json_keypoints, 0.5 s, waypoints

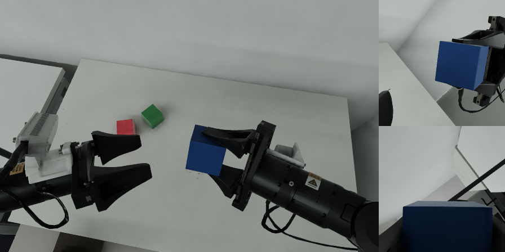R 268 -24 401, 34 91 -22, -60 3 -80, 48. L 236 83 409, 48 -87 -13, -63 -44 65, 89. Camera 144 -14 749, 41 7 -91, 18 -98 0
{"right": {"points": [227.4, -133.3, 427.6, 288.5, -24.5, 427.9, 247.4, -22.5, 373.8]}, "left": {"points": [178.7, 187.0, 424.0, 201.7, 58.9, 444.0, 269.7, 106.2, 373.9]}}

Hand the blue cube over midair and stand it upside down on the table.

{"right": {"points": [205.7, -126.5, 442.9, 245.1, -12.6, 448.1, 227.8, -8.5, 431.7]}, "left": {"points": [171.5, 178.6, 444.9, 175.3, 51.4, 479.1, 251.4, 80.9, 407.3]}}
